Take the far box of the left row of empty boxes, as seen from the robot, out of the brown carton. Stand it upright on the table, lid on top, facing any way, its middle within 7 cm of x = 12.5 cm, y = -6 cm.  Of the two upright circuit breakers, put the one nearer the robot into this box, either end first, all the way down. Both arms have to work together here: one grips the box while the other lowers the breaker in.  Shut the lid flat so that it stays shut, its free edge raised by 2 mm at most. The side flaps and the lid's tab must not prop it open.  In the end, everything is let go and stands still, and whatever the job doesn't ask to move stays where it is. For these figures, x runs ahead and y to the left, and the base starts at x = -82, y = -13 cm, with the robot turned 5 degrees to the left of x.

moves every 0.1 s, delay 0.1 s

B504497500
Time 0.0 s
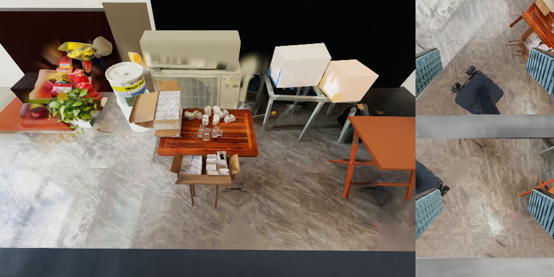C549 R622579311499596529575481563087 L374581311500596527573482566085 E500550

R502501499 B508495499
R502501499 B513492499
B516490499
B517488498
B517487498
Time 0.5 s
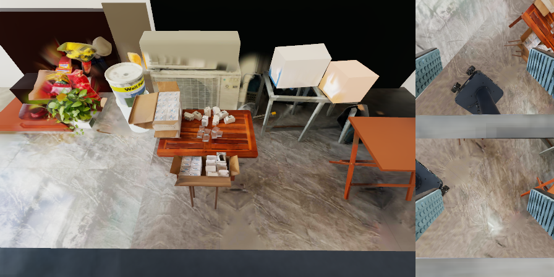C550 R622577316499596529575481564086 L375578315500596527573482566085 E500550

B517487498
B517487498
B517487498
B516487498
B516487498
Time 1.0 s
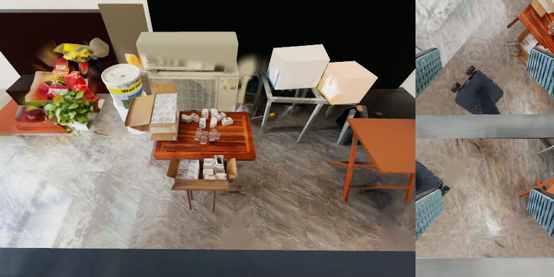C550 R623580308500596529575481563086 L376581310500596527573482565085 E500550

B516487498
B517487498
B517487498
B517487498
B517487498
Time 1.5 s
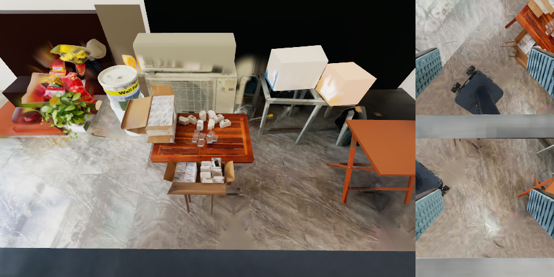C549 R623580310500596529576481563086 L376582313500596527574482565085 E500550

B517487498
B517487498
B517487498
B517487498
B517487498
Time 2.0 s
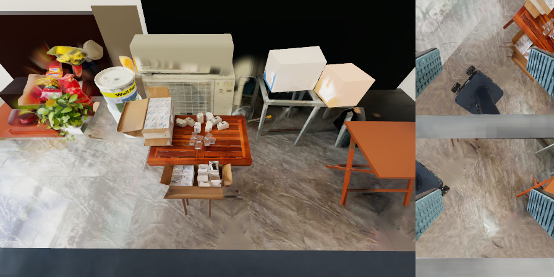C550 R625582311499596529574481564086 L378584309499596527572482567085 E500550

B517487498
B517487498
B516487498
B516487498
B516487498
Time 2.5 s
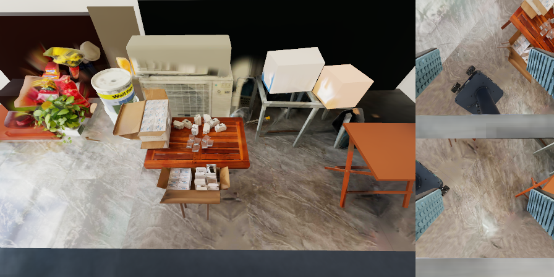C549 R622578309500596529576481563086 L375580312500596527574482565085 E500550

B517487498
B517487498
B517487498
B517487498
B517487498
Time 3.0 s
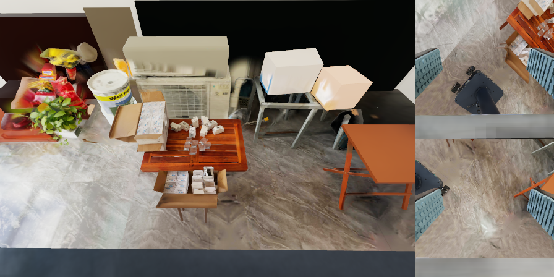C549 R622580310499596529575481564086 L375582310500596527573482566085 E500550

B517488499
B517488498
B517487498
B517487498
B517487498
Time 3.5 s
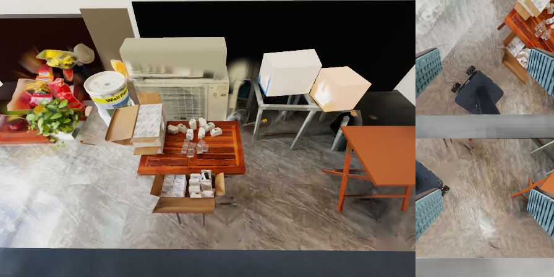C550 R623578314499596529574481564086 L375580312499596527572482567085 E500550

B517487498
B517487498
B517487498
B517487498
B517487498
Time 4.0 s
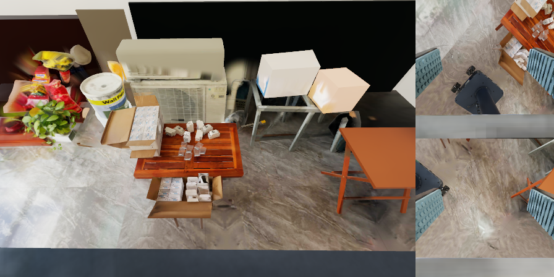C550 R618579310500596529576481562086 L371581314500596527574482565085 E500550

B517487498
B516487498
B516487498
B516487498
B517487498
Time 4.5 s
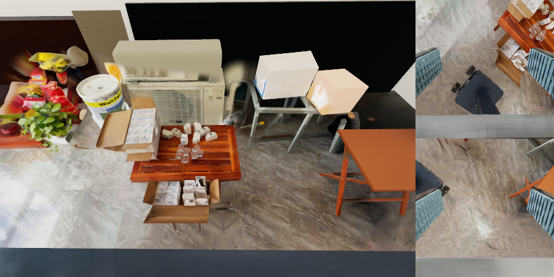C550 R621577310499596529575481563086 L373578311500596527573482566085 E500550

B517487498
B517487499
B517487499
B517487498
B517487498
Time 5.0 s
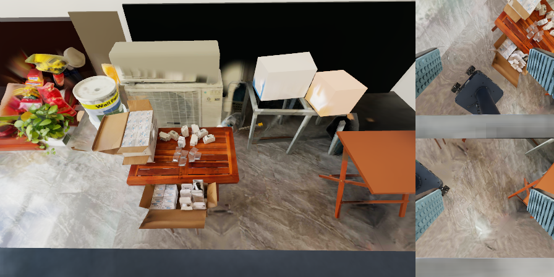C549 R622579306499596529575481564086 L375581305500596527573482566085 E500550

B517487498
B517487498
B517487498
B517487498
B517487498
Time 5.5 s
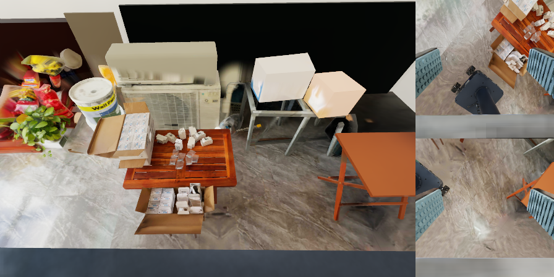C550 R623583310499596529575481564086 L375584309499596527573482566085 E500550

B517487498
B517487498
B517487498
B517488498
B517488498
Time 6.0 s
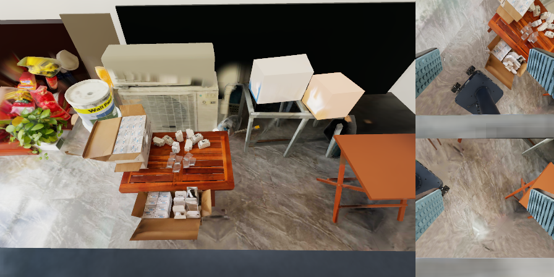C549 R622580313499596529575481564086 L375582312499596527573482566085 E500550

B517487498
B517487498
B517487498
B517487498
B517487498
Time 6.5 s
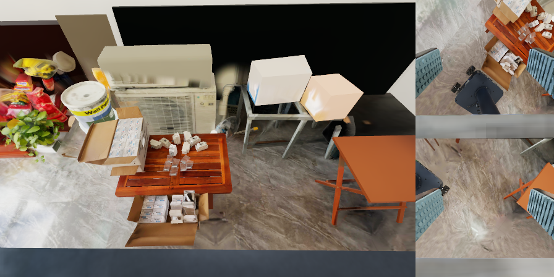C549 R622580311499596529575481563086 L374581311500596527573482566085 E500550

B517487498
B517487498
B517487498
B517487498
B517487498
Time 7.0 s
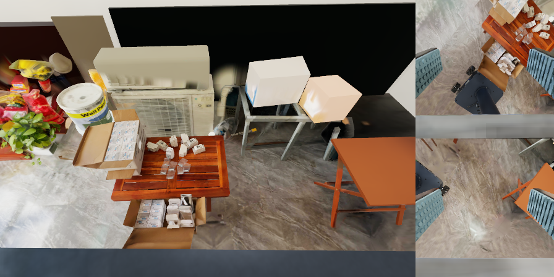C550 R625584305499596529575481563086 L377585306500596527573482566085 E500550

B517487498
B517487498
B517487498
B517487498
B517487498
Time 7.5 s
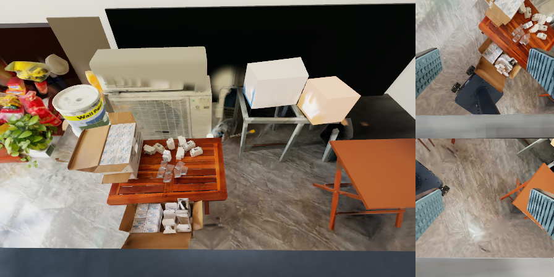C549 R621580309499596529575481563086 L373582309500596527573482566085 E500550

B517487498
B517487499
B517487499
B517487498
B517487498
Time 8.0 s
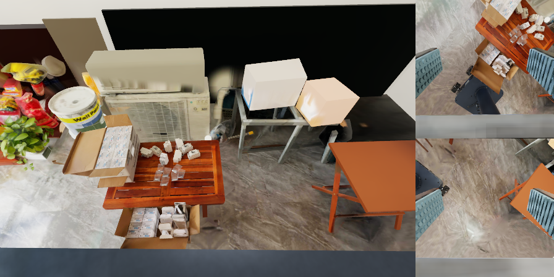C550 R625579310499596529575481563086 L377581312500596527573482565085 E500550

B517487498
B517487498
B517487498
B517488498
B517488498
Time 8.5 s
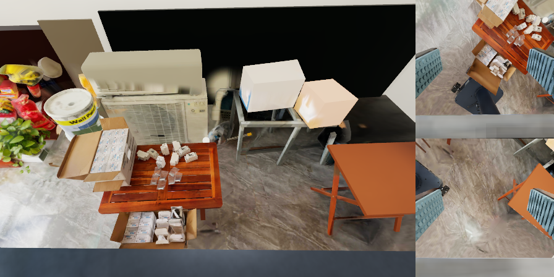C550 R621576314499596529574481565086 L374578310499596527572482567085 E500550

B517487498
B517487498
B517487498
B517487498
B517487498
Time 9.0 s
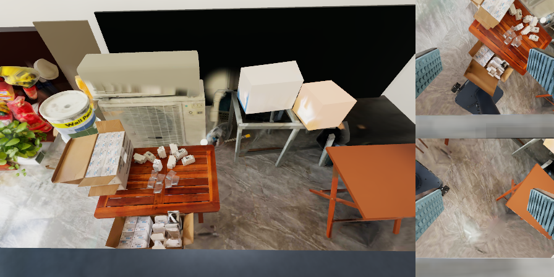C550 R623578310499596529575481563086 L376580311500596527573482566085 E500550

B517487498
B517487498
B517487498
B517487498
B517487498
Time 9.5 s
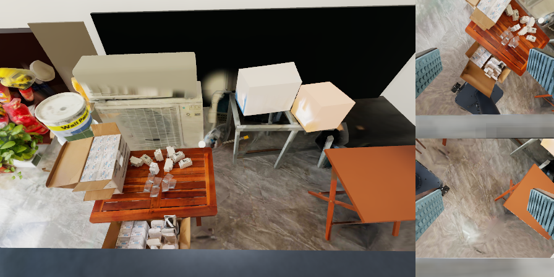C550 R622579310499596529575481563086 L375580310500596527573482566085 E500550

B517487498
B517487498
B517487498
B517487498
B517487498
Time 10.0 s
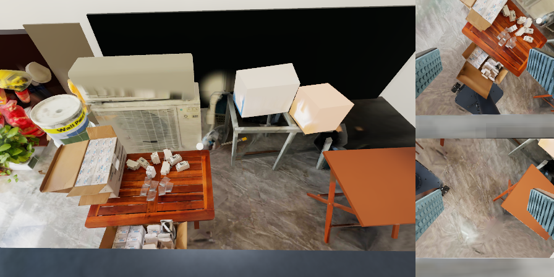C549 R621580309499596529575481563086 L373581309500596527573482566085 E500550

B517487498
B517488499
B517488498
B513490499
B508492499
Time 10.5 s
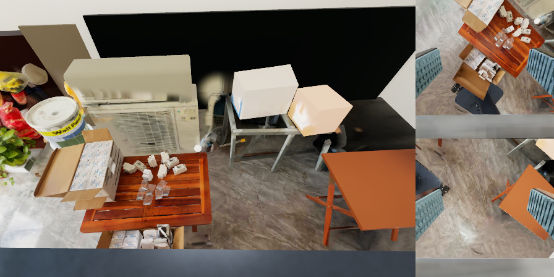C550 R622580309499596529575481563086 L375581309500596527573482566085 E500550

B504494499
B502495499
hold
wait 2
L500502502
L501507508499497500500
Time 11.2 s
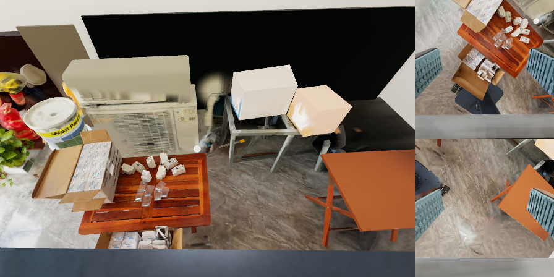C550 R623578312499596529574481564086 L375579310499596527572482567085 E500550

L503514516497495500500
L506522524495494501500
L508531530494492502500
L512542533494491502500
L517553533494491501500
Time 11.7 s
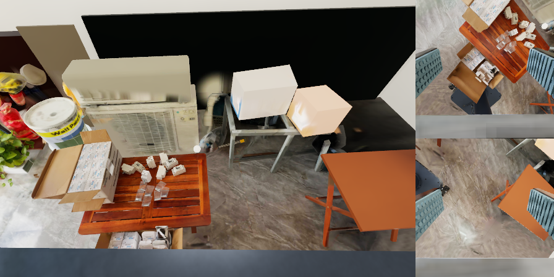C550 R623578312499596529574481564086 L378591322495598519563488576085 E500550

L521564531493491501500
L527575527493491500500
L533584520493492499500
L539590509492493499500
L544592498492493498500
